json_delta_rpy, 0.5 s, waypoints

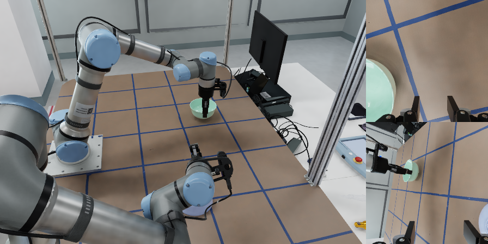R 508 -2 233, 22 84 -50, 14 -53 -84, 64. L 653 429 120, 2 7 -100, -28 -96 -7, 38. Camera 315 -687 915, 16 79 -59, 98 -20 0

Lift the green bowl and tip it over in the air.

{"right": {"position": {"x": 0.0, "y": -0.1, "z": -0.1}, "grip": 0.74}, "left": {"position": {"x": 16.7, "y": 54.9, "z": -12.6}, "rotation": {"roll": 10.7, "pitch": -3.0, "yaw": 1.3}, "grip": 0.43}}
